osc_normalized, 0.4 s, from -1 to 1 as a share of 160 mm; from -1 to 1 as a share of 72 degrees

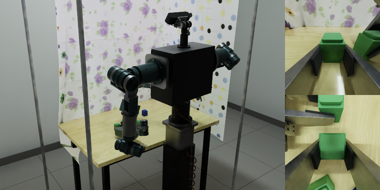R 468 46 25, 1 38 -92, 100 0 1, 31. L 457 112 19, 98 1 -22, 1 -100 0, 31. Camera -1036 1144 911, 72 -60 -34, -64 -77 0

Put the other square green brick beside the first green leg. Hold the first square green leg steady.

[0.009, -0.001, 0.003, 0.000, 0.001, 0.000, 1.00, 0.000, 0.000, 0.000, 0.000, 0.000, 0.000, 1.00]
